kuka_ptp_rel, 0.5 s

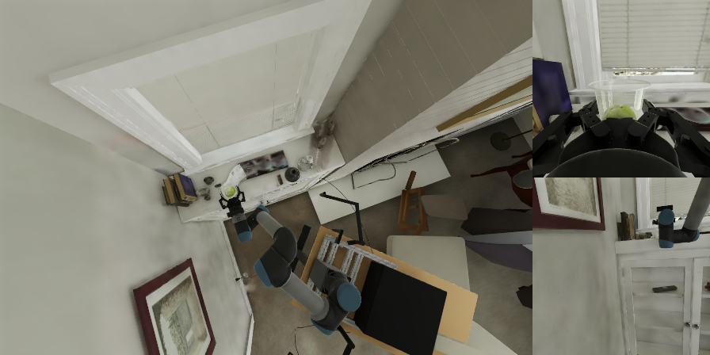R joints -200 -22 81 -238 -117 1, 774 -265 101, 67 -74 -1, -74 -67 -1, 85. Camera 513 -188 1393, 7 -17 -98, -92 -38 0

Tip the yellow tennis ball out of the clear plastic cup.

PTP_REL {A1 -10.84, A2 -4.99, A3 9.91, A4 -3.76, A5 18.74, A6 25.08}
GRIP(84.7)
